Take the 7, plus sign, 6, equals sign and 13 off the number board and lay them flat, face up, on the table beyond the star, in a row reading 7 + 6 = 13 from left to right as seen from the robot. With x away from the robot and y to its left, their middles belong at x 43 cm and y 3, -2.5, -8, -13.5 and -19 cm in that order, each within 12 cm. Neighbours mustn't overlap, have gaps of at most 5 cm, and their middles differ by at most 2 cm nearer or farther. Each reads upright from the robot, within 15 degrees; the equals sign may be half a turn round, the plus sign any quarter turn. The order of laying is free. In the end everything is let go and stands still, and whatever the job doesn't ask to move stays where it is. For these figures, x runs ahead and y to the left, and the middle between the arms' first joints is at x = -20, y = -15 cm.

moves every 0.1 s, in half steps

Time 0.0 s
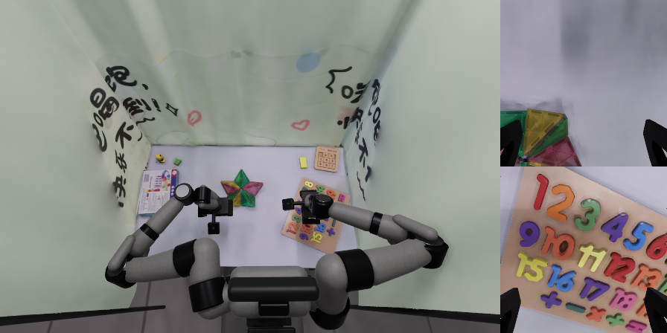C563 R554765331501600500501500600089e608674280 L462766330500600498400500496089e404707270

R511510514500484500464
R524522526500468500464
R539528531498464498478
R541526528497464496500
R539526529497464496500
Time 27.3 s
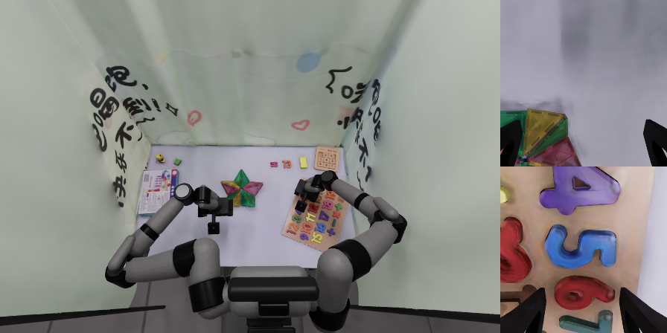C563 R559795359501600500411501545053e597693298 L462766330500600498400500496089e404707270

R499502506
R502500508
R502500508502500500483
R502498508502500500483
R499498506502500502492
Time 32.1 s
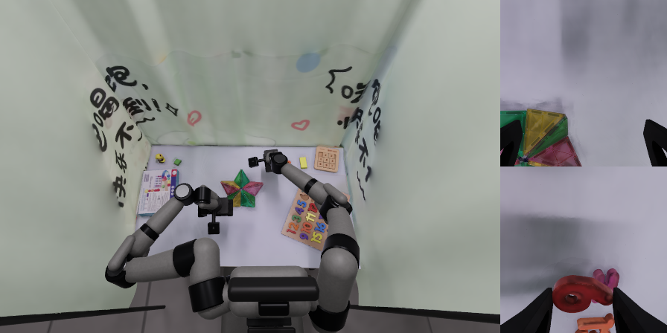C563 R520787397497598517491483598042e564708316 L462766330500600498400500496089e404707270

R471510537506526501500
R462514524505514503500
R474518522504510501500
R487520517504508499500
R488518513502506500500
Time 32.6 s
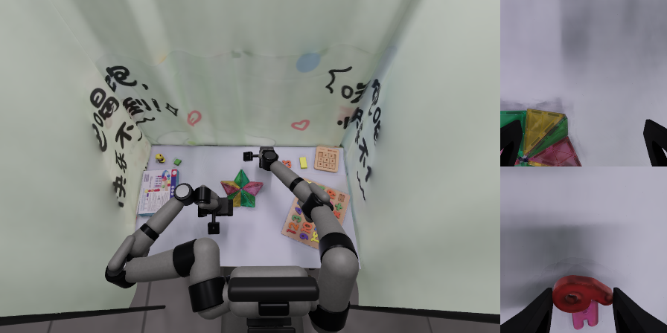C563 R515790403498598519504481598042e551709318 L462766330500600498400500496089e404707270

R492512510
R491510506
R497512505
R503516504
R505516503
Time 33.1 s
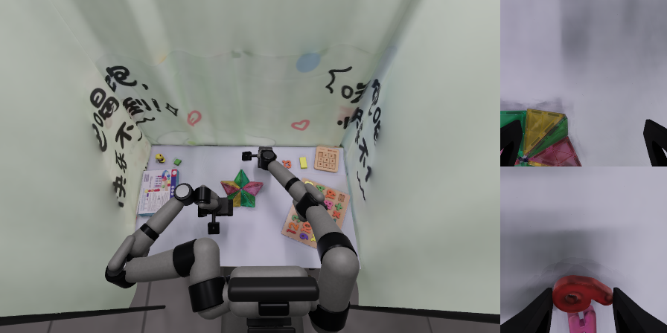C563 R513792404498598519504481598042e547710318 L462766330500600498400500496089e404707270

R500516502
R500514502
R502510502504502499514
R502506502504502499510
R502502502502502500505
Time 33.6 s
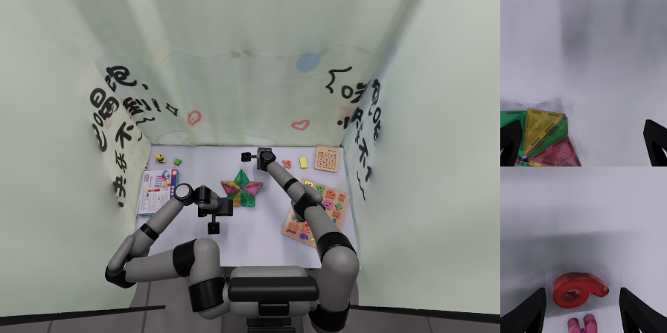C563 R512794404498598520504480598052e545710318 L462766330500600498400500496089e404707270

R502502502
R504504501
R504504501
R506502501
R504502501
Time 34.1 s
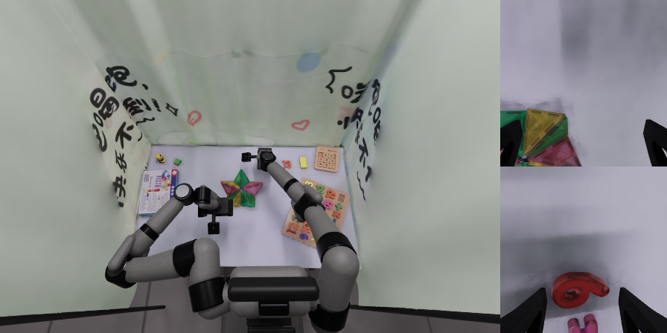C563 R513794404498598521505480598051e546710318 L462766330500600498400500496089e404707270

hold
hold
R496498501
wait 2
R506476491500496500500
R515454483500494498500
